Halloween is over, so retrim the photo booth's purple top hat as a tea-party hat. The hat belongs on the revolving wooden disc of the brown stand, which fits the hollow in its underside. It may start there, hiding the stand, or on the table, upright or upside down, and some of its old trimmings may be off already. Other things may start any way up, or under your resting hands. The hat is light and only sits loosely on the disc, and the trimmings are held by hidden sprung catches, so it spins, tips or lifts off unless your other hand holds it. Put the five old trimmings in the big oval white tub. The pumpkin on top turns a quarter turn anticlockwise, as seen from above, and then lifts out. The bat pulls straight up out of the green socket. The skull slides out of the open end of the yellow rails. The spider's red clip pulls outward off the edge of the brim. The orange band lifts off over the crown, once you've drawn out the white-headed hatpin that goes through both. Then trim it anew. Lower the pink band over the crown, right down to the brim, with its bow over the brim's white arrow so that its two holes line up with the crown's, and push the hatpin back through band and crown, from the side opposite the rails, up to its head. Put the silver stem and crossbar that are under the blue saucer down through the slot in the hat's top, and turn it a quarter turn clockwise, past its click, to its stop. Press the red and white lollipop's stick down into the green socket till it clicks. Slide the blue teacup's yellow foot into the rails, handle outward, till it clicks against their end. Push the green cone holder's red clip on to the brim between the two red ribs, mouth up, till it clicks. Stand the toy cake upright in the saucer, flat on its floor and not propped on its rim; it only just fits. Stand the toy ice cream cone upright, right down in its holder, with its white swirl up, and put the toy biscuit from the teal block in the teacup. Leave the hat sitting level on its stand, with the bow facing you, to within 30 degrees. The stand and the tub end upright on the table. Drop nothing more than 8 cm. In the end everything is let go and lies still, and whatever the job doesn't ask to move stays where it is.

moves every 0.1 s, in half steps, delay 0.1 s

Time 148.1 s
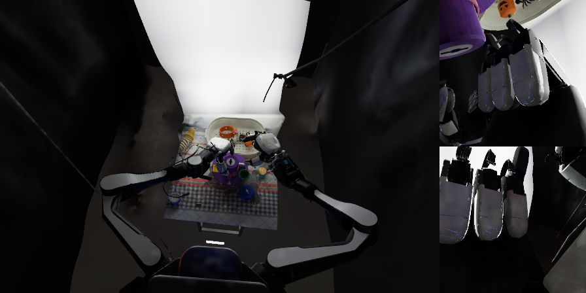C559 R527738392409540515501537407077 L507755387561577482527502596084

R470488541489550500512 L424472496493486496506
R470524512470544490508 L407498479487480496505
R465550473456528484506 L394516466483476497500
R461560449452516480505 L389522461483474497500
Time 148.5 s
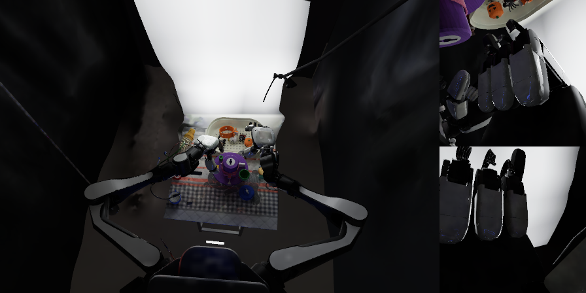C559 R527738400424550541471531409086 L494751385565574482520506598086

R462552439455504480500 L425514475490482498500
R467544437459498481500 L460504491497492503500
R472532443468494484500 L490498498
R476524450473492487500
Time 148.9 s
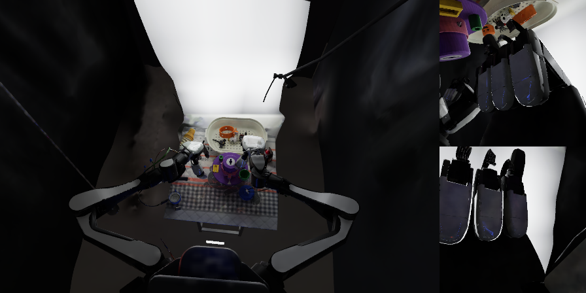C559 R522749389435572525471508405087 L482754381567573484510513599086

R483512472486494494500
R490502490
hold
hold
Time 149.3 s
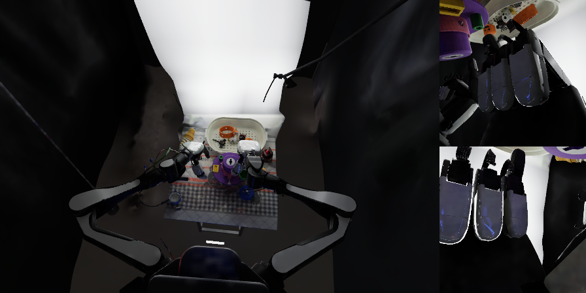C559 R519751383438577517474500403087 L482753380567573483510513599086

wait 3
R487510504
R479520504
R480520503
R483518503
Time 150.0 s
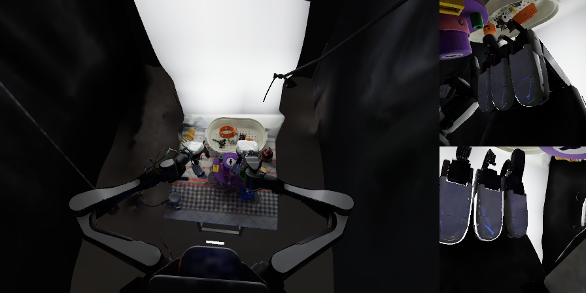C559 R517752384437576517474500403087 L482753380567573484510513599086

R486516506499498499500
R489516506
R493512504
R493512504
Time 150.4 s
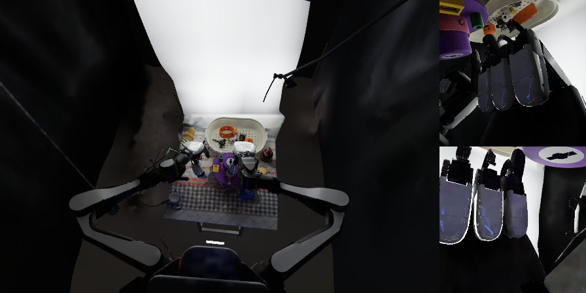C559 R514755384437576516475500403087 L482753380567573484510513599086

R493512504
R491514506
R490514504
R496510504500500500460
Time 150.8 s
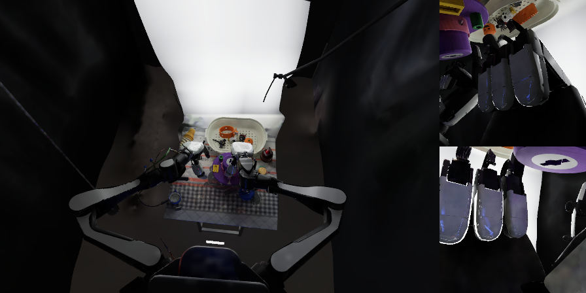C559 R512757385437576515476500403087 L482753381567573484510513599086

R499504501500500500460
R503502503501500499460
R503502503501500499460
R503502500500500500460
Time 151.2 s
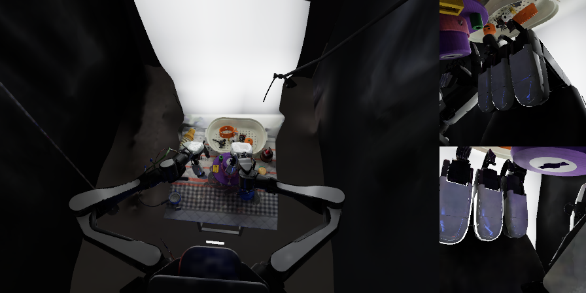C559 R512758385437576516476500403071 L482753381567573484510513599086

R503502500500502500460
hold
hold
hold
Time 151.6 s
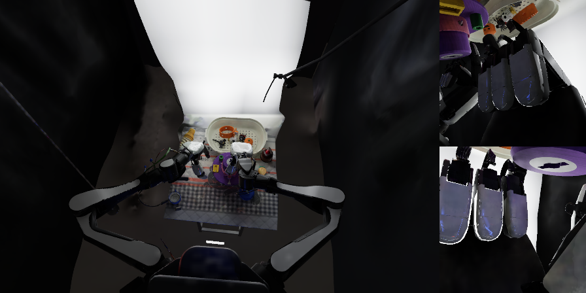C559 R512758385437576516475500403071 L482753381567573484510513599086

R503502503
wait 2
L503504503506514500500
L508508506511528500500
L509512497514542500500
L503516492516548502500
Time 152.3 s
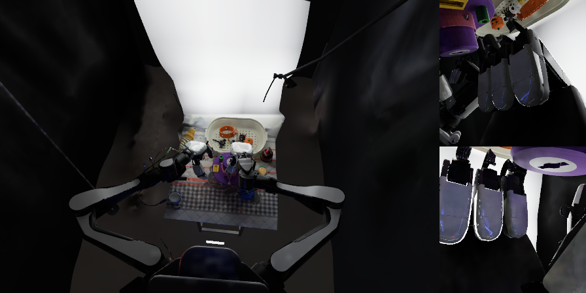C559 R512758385437576516475500403071 L484753380564574479524507597086

L493520479514552500496
L482526473513552499500
L456536470508552503495
L437546467506554509500
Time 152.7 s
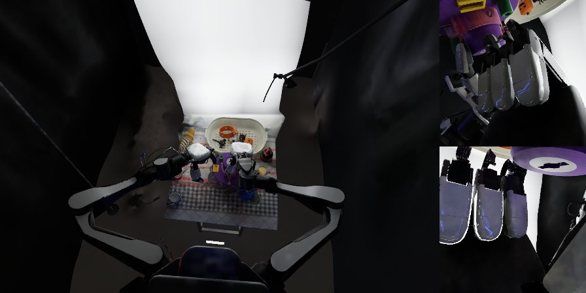C559 R512758385437576516475500403071 L484757375554576465557498582086

L413552471504554516492
L401554471501550516492
L398548476504550516494
L400542478506552514500
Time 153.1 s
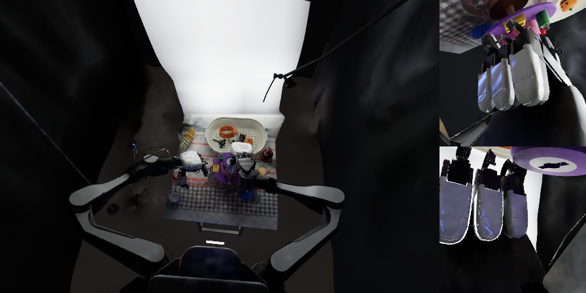C559 R512758385437576516475500403071 L470766369531582451583501555080

L420528481507550507500
L441520480507550501500
L458512477506544497500
L465508476504540496500
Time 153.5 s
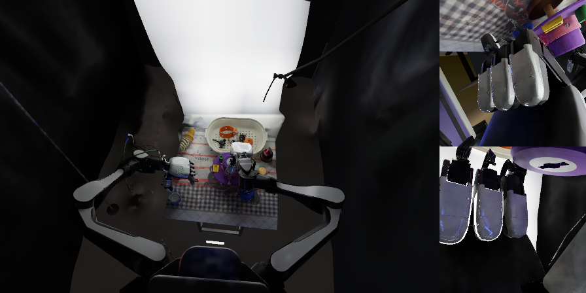C559 R512758385437576516475500403071 L455771365511586451597502524079

L465504473500532497500
L464504471497528500500
L476504481497516500500
L490502493
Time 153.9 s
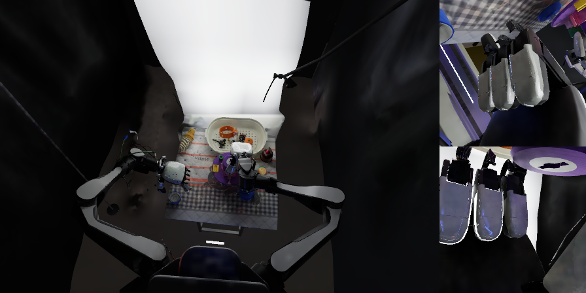C559 R512758385437576516475500403071 L449772360502587450600500503079

hold
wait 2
L500516492
L502530482
L500534477
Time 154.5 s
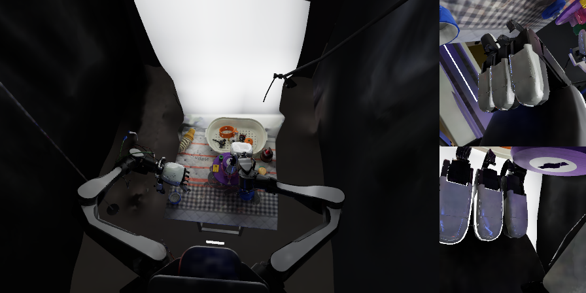C559 R512758385437576516475500403071 L448773359502587451600499502079

L500532475
L503528477
L503526480
L502518484
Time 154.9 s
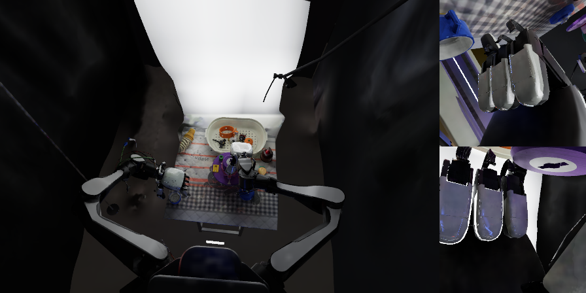C559 R512758385437576516475500403071 L448778356501587451600500502079

L502508490499502501460
L501502496499502501460
L501500499500500500460
L501502499500500500460
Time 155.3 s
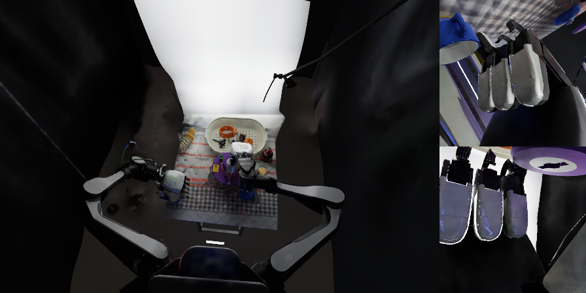C559 R512758385437576516475500403071 L448781354500586450600500501050

L501502499500500500460
L501500499500500500460
L501500499500500500460
L501484499
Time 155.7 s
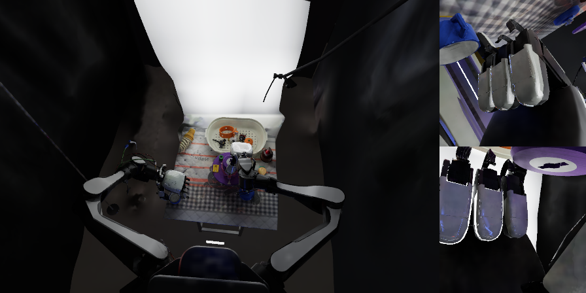C559 R512758385437576516475500403071 L448781354501587450600500501050

L501468499
L501472501
L499484504
L496496501
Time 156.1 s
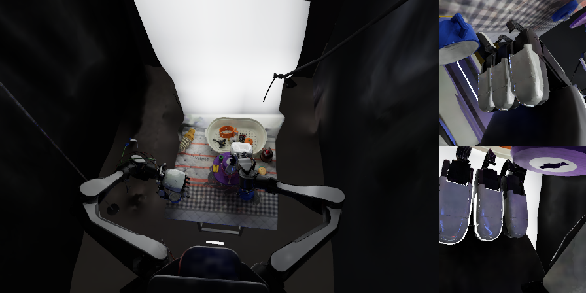C559 R512758385437576516475500403071 L449777354501586450600500501050

hold
hold
L515490519503484503490
L532482536504468504490
L534460543506460503490
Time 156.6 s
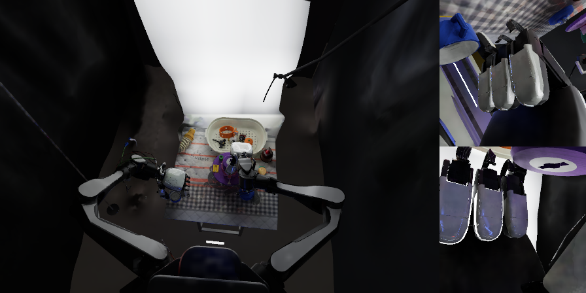C559 R512758385437576516475500403070 L450777356502586450600502508050

L524442538506460500490
L512432530506460497490
L505430523503458497490
L506436511499458496490
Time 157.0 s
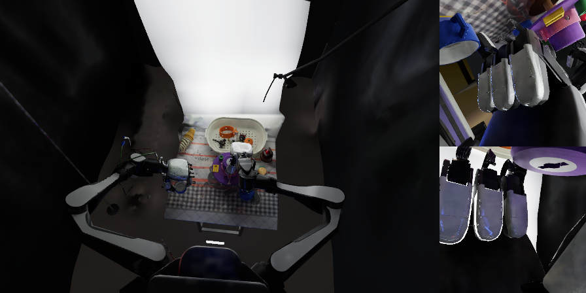C559 R512758385437576516475500403070 L455767362516587452594502535050

L510442507500460494490
L518454499497460494490
L527462496497460494490
L538474493497460494490
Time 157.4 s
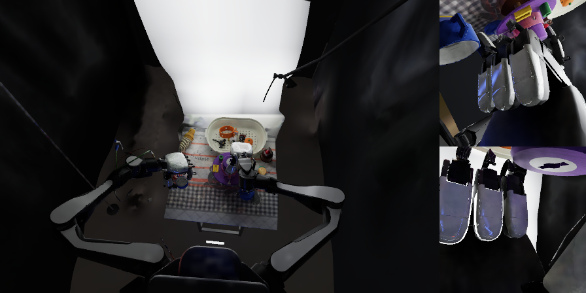C559 R512758385437576516475500403070 L458757363532584456580501559050

L548482492497460494490
L562490492496460496490
L572496494499460496490
L579502498504464499490
